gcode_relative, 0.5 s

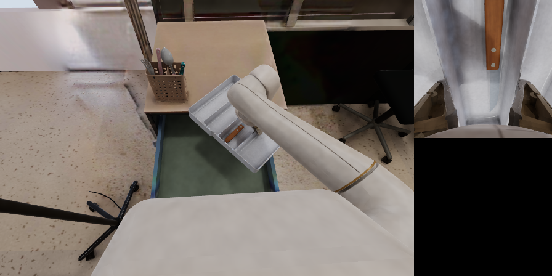R 542 -150 836, 22 -15 -96, 76 64 8, 90. Camera 171 29 1454, 46 -3 -89, -6 -100 0

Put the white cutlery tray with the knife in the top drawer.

G91 G1 X-49.3 Y29.9 Z-6.1 A0.1 B-0.1 C20.1 S49.2
